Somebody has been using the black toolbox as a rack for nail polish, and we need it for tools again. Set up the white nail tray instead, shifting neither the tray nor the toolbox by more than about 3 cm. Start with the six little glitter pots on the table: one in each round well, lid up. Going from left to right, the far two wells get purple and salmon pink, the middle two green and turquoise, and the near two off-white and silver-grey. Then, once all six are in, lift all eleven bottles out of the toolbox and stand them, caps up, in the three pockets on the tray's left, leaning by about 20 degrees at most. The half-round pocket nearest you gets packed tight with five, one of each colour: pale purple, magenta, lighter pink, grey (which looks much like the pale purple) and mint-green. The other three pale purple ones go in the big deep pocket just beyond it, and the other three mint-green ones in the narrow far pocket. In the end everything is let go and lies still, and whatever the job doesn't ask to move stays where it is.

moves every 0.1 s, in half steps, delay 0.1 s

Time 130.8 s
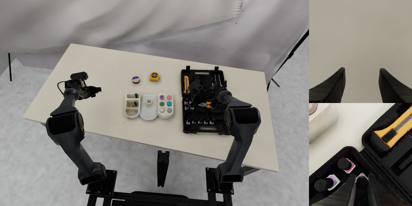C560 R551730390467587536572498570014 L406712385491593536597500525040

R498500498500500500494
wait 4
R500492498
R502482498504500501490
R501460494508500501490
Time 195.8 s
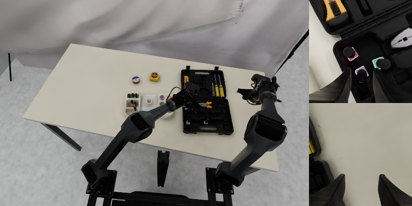C560 R623711377517593532589499455040 L544729382521590537587499451025

L496512501
L496508501
L496506501
L496506501
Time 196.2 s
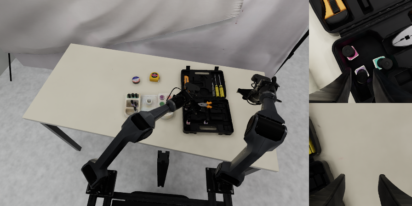C560 R623711377517593532589499455040 L544730382521590537587500451025

L496506501
L496506501498500502481
L496506501498500502481
L496502501498500502492
L496502501498500500493
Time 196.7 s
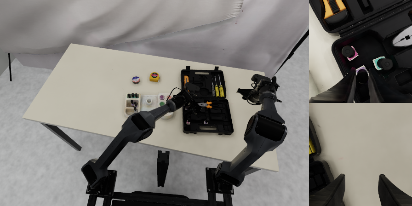C560 R623711377517593532589499455040 L544730382521590537587500451014

L496502499498500500493
L498502498498500500493
hold
hold
